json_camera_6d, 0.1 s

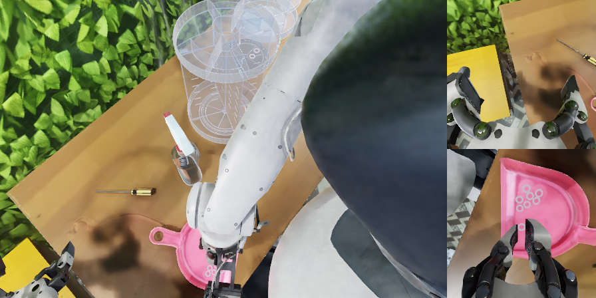R -6 240 626, -1 61 79, -100 -8 4, 10. L -360 224 531, -46 -33 83, 82 -52 24, 121. Camera 719, 0 -43 -90
{"right": {"position": [-0.006, 0.240, 0.626], "rotation": [-0.089, 0.789, -0.608, -0.996, -0.079, 0.043], "gripper": 0.010}, "left": {"position": [-0.360, 0.224, 0.531], "rotation": [-0.352, -0.784, -0.511, 0.818, -0.523, 0.239], "gripper": 0.121}}

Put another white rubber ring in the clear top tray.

{"right": {"position": [-0.008, 0.240, 0.624], "rotation": [-0.090, 0.787, -0.611, -0.996, -0.082, 0.040], "gripper": 0.005}, "left": {"position": [-0.360, 0.224, 0.531], "rotation": [-0.352, -0.784, -0.511, 0.818, -0.523, 0.239], "gripper": 0.121}}
